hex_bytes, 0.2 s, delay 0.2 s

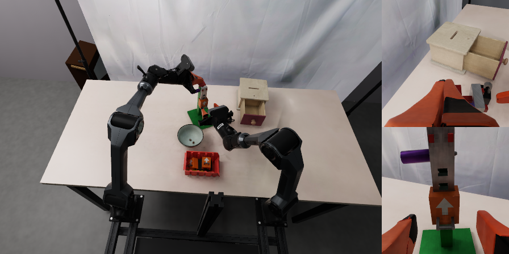R 102 779 608, -35 22 91, 93 1 36, 61. L 54 683 697, 84 43 33, 37 1 -93, 0. Camera 943, 2 84 54, 100 -2 0

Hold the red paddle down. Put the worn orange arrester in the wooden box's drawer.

7FA7FF802800800800602800800800800800800FFF
